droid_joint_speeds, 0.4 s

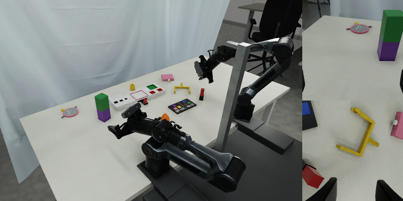R joints -4 64 -36 -29 36 -35, 273 -234 170, 61 -8 -79, 76 -21 61, 39. L joints 13 2 0 -1 21 0, 170 333 160, 91 30 -28, 31 -95 1, 100. Camera -481 634 722, 69 -48 -54, -58 -82 0

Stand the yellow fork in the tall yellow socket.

[0.28, 1.25, -0.70, -0.68, 0.30, -0.66, 0.62, 0.00, 0.00, 0.00, 0.00, 0.00, 0.00, 0.00]
